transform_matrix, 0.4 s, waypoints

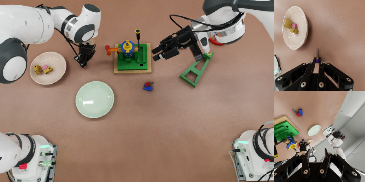R 352 -55 283, -29 86 -41, -82 0 57, 60. L 448 315 22, -30 32 -90, 68 -59 -43, 17. Camera -66 13 1039, 33 1 -94, -2 -100 -2
right matrix: -0.491 -0.821 -0.291 0.352 -0.505 -0.003 0.863 -0.055 -0.710 0.571 -0.413 0.283; gripper: 0.060
left matrix: 0.672 0.678 -0.297 0.448 0.739 -0.593 0.319 0.315 0.040 -0.434 -0.900 0.022; gripper: 0.017

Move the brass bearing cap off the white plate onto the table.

right matrix: -0.491 -0.821 -0.291 0.353 -0.505 -0.004 0.863 -0.055 -0.710 0.571 -0.413 0.283
left matrix: 0.669 0.682 -0.296 0.447 0.742 -0.586 0.326 0.315 0.049 -0.438 -0.898 0.023; gripper: 0.068
